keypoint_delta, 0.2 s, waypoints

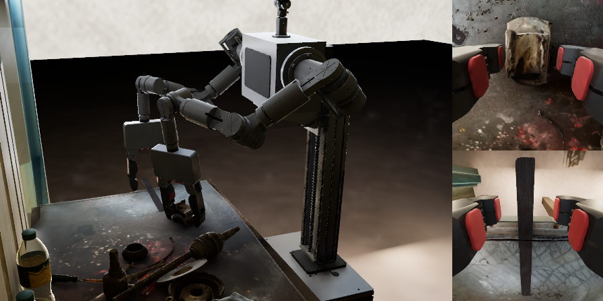R -346 856 1910, 0 100 -4, 93 1 36, 106. L -152 835 1563, 11 98 14, 83 -2 -55, 106. Base. Camera 856, 0 34 94, 100 0 0

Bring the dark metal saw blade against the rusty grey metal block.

R502495502505501504497499501 L500490501495501502503500498 B500500500
